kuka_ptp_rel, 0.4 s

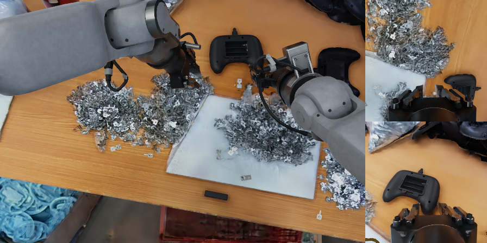R joints 37 47 -94 89 105 -20 10, 649 -128 14, 55 34 -77, 53 -85 0, 35. L joints 124 70 -75 -83 97 -26 -34, 556 -6 80, 12 -37 -92, 99 14 7, 24. Camera 164 -43 1038, 30 5 -95, 18 -98 0

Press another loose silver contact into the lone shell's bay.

R: GRIP(29.2)
L: PTP_REL {A1 -4.17, A2 0.03, A3 1.81, A4 -7.17, A5 0.34, A6 -5.11, A7 1.06}
L: GRIP(24.0)
